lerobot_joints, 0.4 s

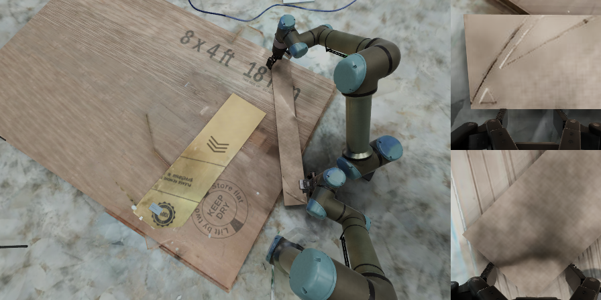R joints 60 -48 83 -125 -90 -21, 673 -548 4, 0 1 -100, 15 99 1, 88. L joints 5 -91 142 -141 -91 59, 157 -17 13, 0 0 -100, 59 -81 0, 61. Camera 413 340 1212, 16 -23 -96, -82 -57 0
{"right_j1.pos": 59.6, "right_j2.pos": -48.4, "right_j3.pos": 82.8, "right_j4.pos": -124.9, "right_j5.pos": -90.4, "right_j6.pos": -21.1, "right_grip.pos": 100, "left_j1.pos": 4.7, "left_j2.pos": -91.0, "left_j3.pos": 142.3, "left_j4.pos": -141.4, "left_j5.pos": -90.7, "left_j6.pos": 59.1, "left_grip.pos": 70}

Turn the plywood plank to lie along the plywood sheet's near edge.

{"right_j1.pos": 58.5, "right_j2.pos": -50.3, "right_j3.pos": 86.6, "right_j4.pos": -126.9, "right_j5.pos": -90.5, "right_j6.pos": -18.9, "right_grip.pos": 100, "left_j1.pos": 7.4, "left_j2.pos": -93.4, "left_j3.pos": 144.5, "left_j4.pos": -141.0, "left_j5.pos": -90.7, "left_j6.pos": 65.1, "left_grip.pos": 70}
